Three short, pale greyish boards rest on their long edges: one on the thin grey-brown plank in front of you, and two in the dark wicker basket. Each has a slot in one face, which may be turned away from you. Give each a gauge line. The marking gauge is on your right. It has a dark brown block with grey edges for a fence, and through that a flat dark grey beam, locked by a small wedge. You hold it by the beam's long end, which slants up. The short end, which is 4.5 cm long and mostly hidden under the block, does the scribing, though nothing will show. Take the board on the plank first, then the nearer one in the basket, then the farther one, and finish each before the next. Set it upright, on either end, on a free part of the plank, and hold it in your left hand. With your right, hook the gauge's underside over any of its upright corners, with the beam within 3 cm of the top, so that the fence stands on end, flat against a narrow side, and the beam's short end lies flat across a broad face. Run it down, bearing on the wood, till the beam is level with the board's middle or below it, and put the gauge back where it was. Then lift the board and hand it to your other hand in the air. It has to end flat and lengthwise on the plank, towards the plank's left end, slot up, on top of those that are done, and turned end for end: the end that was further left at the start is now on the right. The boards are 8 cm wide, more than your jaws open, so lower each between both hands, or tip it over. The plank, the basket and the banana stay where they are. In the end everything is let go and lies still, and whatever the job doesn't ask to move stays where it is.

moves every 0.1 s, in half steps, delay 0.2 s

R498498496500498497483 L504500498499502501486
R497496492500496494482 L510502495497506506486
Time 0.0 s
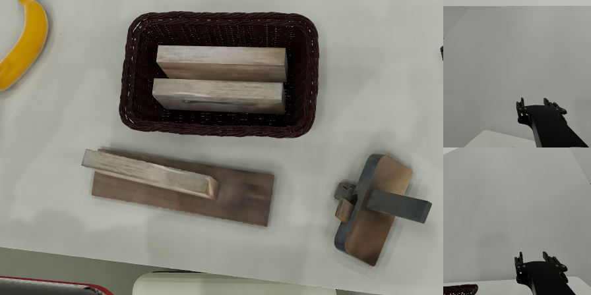C575 R557667321497479598599513506060e534641224 L363658326505465594599486490060e376640233

R494492480501494487488 L518506490493510510491
R492490473502492483500 L524508487490512513500e526514455
R492488465502488477500 L531512482489516517500
R489484459502484474500 L535514481488518519500
R489482451502482472500 L536510479486520520500
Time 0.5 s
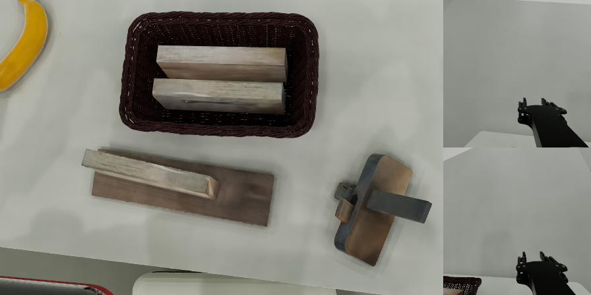C575 R555665316488478597599501512043e536640221 L368658324518471594598495480047e379642227

R486480445503482467500 L539510479485522522500
R486480445503482465500 L538512478487522523500
R484480444503480465500 L538512478487522523500
R486484445503480465500 L535512478487522523500
R486488448502482466500 L535510478485522524500e475492463
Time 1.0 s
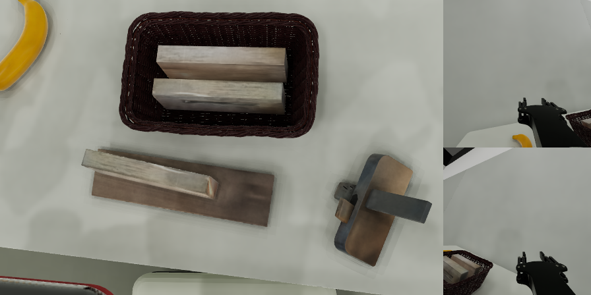C575 R551660305469481593594476526043e542638215 L378660320538485591592508463047e379643219

R486494451502482466500 L535510478485522524500e469490463
R486500451502480463500 L529508478488520524500
R487504452502480466500 L531512479488520524500
R487508455502480466500 L536510479487522523500
R487510458502480466500 L535510478487522523500
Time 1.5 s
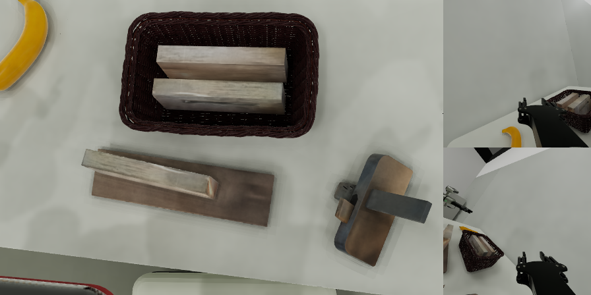C575 R547658292450491586576448539043e548633209 L388662315557505582580520443047e374641212

R489512459502480466500 L533510479488524524500e456482489
R489512456502480466500 L533512479487524526500e453480491
R489512456502480466500 L531510479487522526500
R489512456502480466500 L533514476488522524500
R487514458502482466500 L536516476488524524500
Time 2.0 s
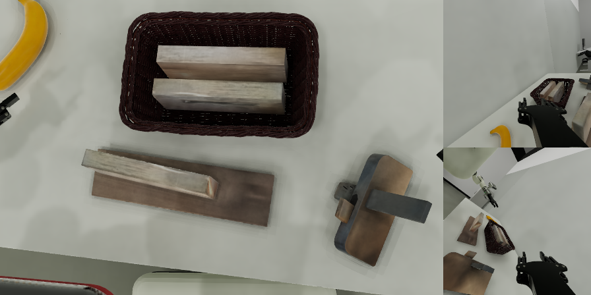C575 R544661281434508575546426549043e554629205 L399664309570529565560526424047e365637211

R489514456503482465500 L536516476488524524500
R489516456503482465500 L536516476488524524500
R490514458502480466500 L537516475488524524500
R490514458500480465500 L539516476489524523500
R492514456502482463500e499480455 L538516478489526523500
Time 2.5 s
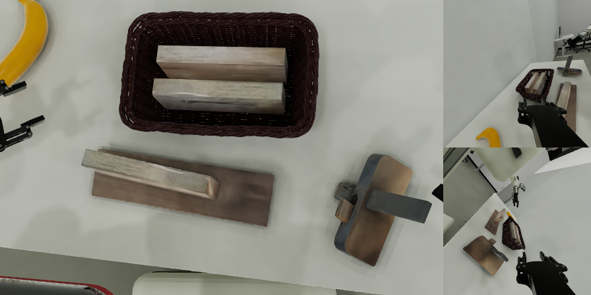C575 R541663272428525565516415551043e554626198 L408668304574548548540526412047e359634215

R492516456503482465500e496480452 L536516476488526524500
R492514456502482466500 L535514478489524526500
R490514458502482466500 L536516476491524524500
R489518459503482465500 L538516478489526523500
R489522465503482465500 L538514478489526523500
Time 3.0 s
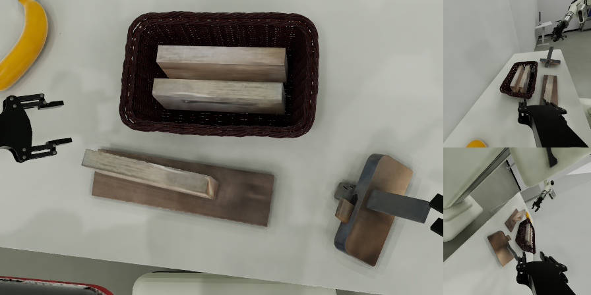C575 R538666261429546553481415548043e553623189 L418673297570567526516521403047e354631226

R484530474502482466500 L536514479489524523500
R481534479502482466500 L536514479489524523500
R485522486502490480500 L522508491495516514500
R487522490501492484500 L520506494495514511500
R486526495501490482500 L519512485492514514500
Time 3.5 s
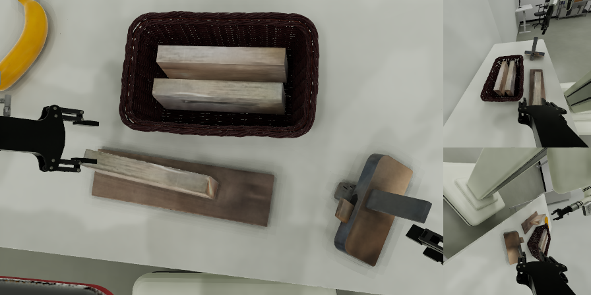C575 R534672255438565544450424540043e548621181 L427677291559580505493511401047e356627243

R484524496502490483500 L525506488495514511500
R489520497501494487500 L520504491495510509500
R490518499500496492500 L515504492496508507500
R492516500501496493500 L514504494496508507500
R493514502501496493500 L513504493496508507500
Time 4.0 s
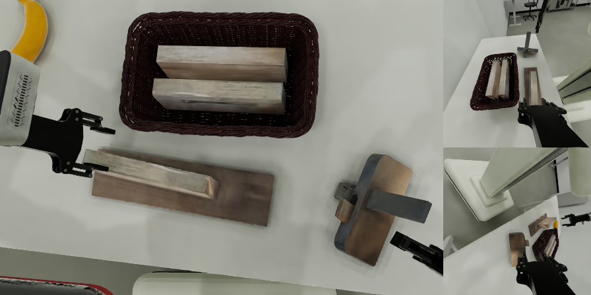C575 R531678254444572540437431535043e544623179 L432679288551586494481504402047e361625252

R494510500500498494500 L510504495499506504500
R494510500500498494500 L508504494499506504500
R493512499501496493500 L508504494497506506500
R494508500 L508502497
R497504500 L504500498
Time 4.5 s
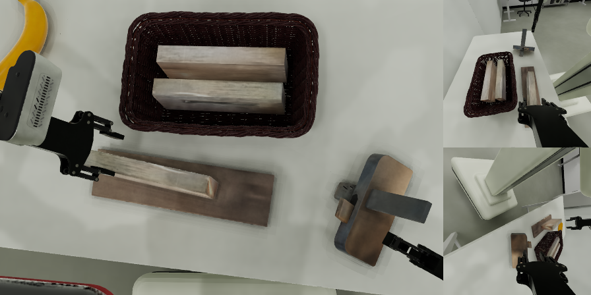C575 R530680254447575539432434533043e543624179 L433680286547588490476501403047e364624256

hold
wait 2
R500504503501502499500 L503506497
R502506504504506498500 L504512496
R500510508511510497500 L508516494
R500512514515514492500 L508518494
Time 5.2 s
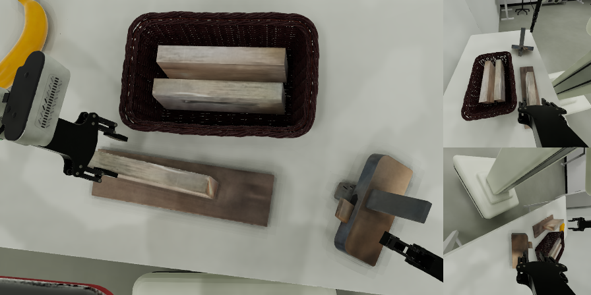C575 R529682254448575540431435532043e540625178 L435681286545588489475500403047e365624257

R500516517520520491500 L511526491
R501518520522522491500 L512532490
R501520520522524491500 L515534490
R499520521522524491500 L517534491
R498522523521524492500 L517534491
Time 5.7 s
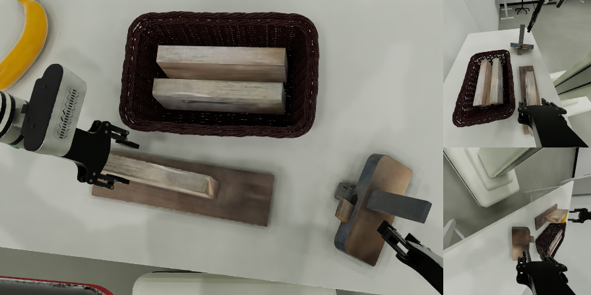C575 R529685258460570559430435531043e524628173 L437687284545588489475500403047e367626255

R498524526518522492500e433492492 L514534491
R498516517511514497500e474482484 L508522494
R499512510506508500500 L507514496
R500514511504506498500 L506510497
R496512516504506498500 L503510497
